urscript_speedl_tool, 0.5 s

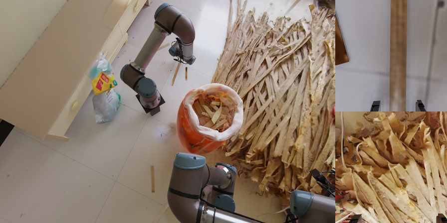R 643 764 -102, 43 87 24, -54 3 84, 87. L 130 1469 920, 0 100 0, -95 0 32, 45. Camera 1490, 0 97 26, 100 0 0

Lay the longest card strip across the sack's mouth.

speedl(in_tool([0.000, 0.000, 0.000, 0.00, 0.00, 0.00]), a=5) # right
rq_move(1) # right
speedl(in_tool([0.003, 0.000, 0.004, 0.00, 0.00, 0.00]), a=5) # left
rq_move(122) # left
